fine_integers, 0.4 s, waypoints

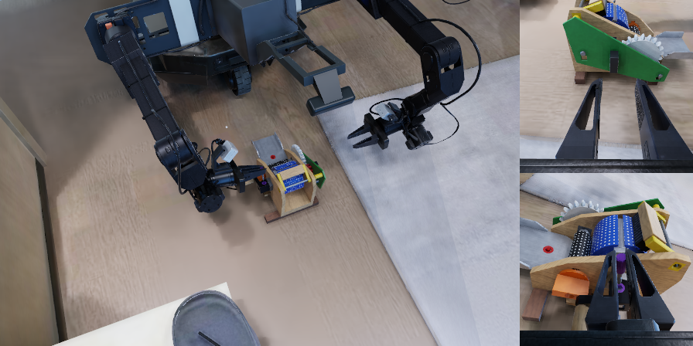R 256 -102 158, 5 98 -16, 95 0 33, 9. L 274 189 156, -1 -98 -17, -100 1 0, 26. Camera 806 -337 1129, -47 20 -86, 39 92 0
25599,-10220,15765,-11808,-15732,-13833,893,27384,18875,15631,13240,-13457,11134,2646

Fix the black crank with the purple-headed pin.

25763,-10270,15332,-11838,-15771,-13800,424,27395,18875,15611,13242,-13465,11147,2778
